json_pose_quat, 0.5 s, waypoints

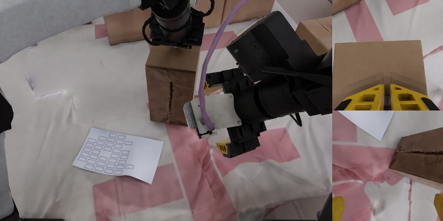R 184 -91 172, 35 43 -83, 83 27 49, 94. L 357 -29 222, 59 -14 -80, -20 -98 2, 6. Camera -89 -3 554, 60 1 -80, 1 -100 0
{"right": {"position": [0.184, -0.091, 0.172], "rotation": [0.028, 0.530, 0.798, 0.287], "gripper": 0.094}, "left": {"position": [0.357, -0.029, 0.222], "rotation": [0.042, 0.944, -0.094, 0.314], "gripper": 0.006}}

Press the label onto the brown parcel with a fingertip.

{"right": {"rotation": [0.027, 0.529, 0.798, 0.288]}, "left": {"position": [0.353, -0.023, 0.217], "rotation": [0.032, 0.948, -0.097, 0.302]}}
